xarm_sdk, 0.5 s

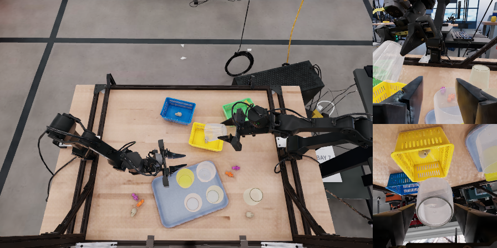R 58 -137 162, 12 83 -54, -96 24 17, 64. L -74 25 180, 16 -99 -2, -99 -16 -1, 26. Camera -302 16 1030, 41 0 -91, 0 -100 1
right.set_servo_cartesian([58.2, -136.6, 161.6, 163.0, 55.3, -118.3])
right.set_gripper_position(685)
left.set_servo_cartesian([-73.9, 24.7, 180.4, -165.2, -88.6, -95.6])
left.set_gripper_position(281)

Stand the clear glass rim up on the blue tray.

right.set_servo_cartesian([33.9, -117.1, 167.1, 160.7, 65.2, -117.2])
right.set_gripper_position(246)
left.set_servo_cartesian([-73.9, 24.7, 180.4, -164.0, -88.5, -96.8])
left.set_gripper_position(290)
